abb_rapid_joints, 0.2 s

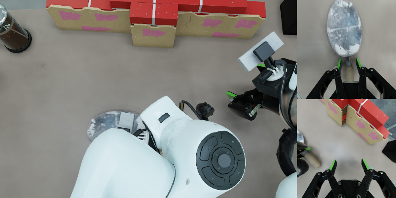R joints 18 -17 5 -157 2 172 -16, 476 -219 116, 51 19 -84, 59 -79 18, 89. L joints 60 -34 -111 -121 -19 132 -121, 380 -18 22, 22 18 -96, 97 -15 19, 54. Camera 300 5 650, 27 0 -96, -5 -100 -1
T_ROB_R: MoveAbsJ [17.7,-17.3,4.8,-157.2,2.2,172.2,-16.3], vmax, fine, tool0;
T_ROB_R: g_MoveTo 89.1;
T_ROB_L: MoveAbsJ [60.0,-33.6,-110.6,-120.9,-18.6,131.7,-120.7], vmax, fine, tool0;
T_ROB_L: g_MoveTo 53.8;

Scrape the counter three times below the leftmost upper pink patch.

T_ROB_L: MoveAbsJ [60.1,-33.5,-110.7,-121.5,-18.6,132.6,-119.6], vmax, fine, tool0;
T_ROB_L: g_MoveTo 37.4;
